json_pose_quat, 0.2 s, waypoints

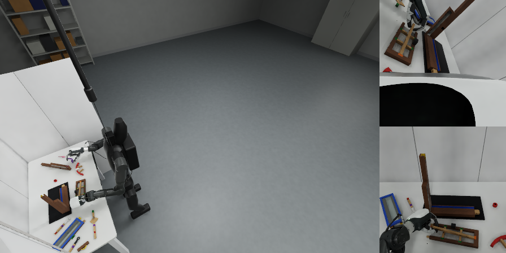R 404 -262 165, 54 80 -26, 66 -21 72, 43, tips -61 120 175, -55 187 167, -41 122 106, -58 127 97, -85 124 93. L 437 83 30, -9 -58 -81, 99 -17 1, 9, tips -6 139 181, -6 167 177, 5 124 115, 24 130 113, 45 130 116. Camera -29 1224 1692, -37 -59 -72, -84 53 0
{"right": {"position": [0.404, -0.262, 0.165], "rotation": [0.042, -0.489, -0.626, -0.606], "gripper": 0.043, "thumb": [-0.061, 0.120, 0.175], "index": [-0.055, 0.187, 0.167], "middle": [-0.041, 0.122, 0.106], "ring": [-0.058, 0.127, 0.097], "little": [-0.085, 0.124, 0.093]}, "left": {"position": [0.437, 0.083, 0.030], "rotation": [0.203, 0.729, 0.611, -0.233], "gripper": 0.009, "thumb": [-0.006, 0.139, 0.181], "index": [-0.006, 0.167, 0.177], "middle": [0.005, 0.124, 0.115], "ring": [0.024, 0.130, 0.113], "little": [0.045, 0.130, 0.116]}}

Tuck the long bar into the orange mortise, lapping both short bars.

{"right": {"rotation": [0.043, -0.489, -0.625, -0.607], "gripper": 0.050, "thumb": [-0.061, 0.121, 0.175], "index": [-0.055, 0.186, 0.167]}, "left": {"position": [0.435, 0.082, 0.026], "rotation": [0.213, 0.725, 0.610, -0.239], "gripper": 0.000, "thumb": [-0.006, 0.138, 0.182]}}
